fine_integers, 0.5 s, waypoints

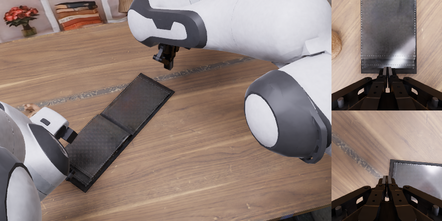R 739 -136 98, 1 1 -100, -70 71 0, 1. L 529 184 41, 16 -20 -97, -77 -63 0, 2. Camera 48 68 888, 56 -16 -81, -27 -96 0
73920,-13563,9784,-11814,28979,113,149,52918,18393,4050,27162,-12876,3567,153

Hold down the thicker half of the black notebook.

76051,-13016,5104,-11611,29211,-66,36,53039,18370,4080,27181,-12874,3581,36
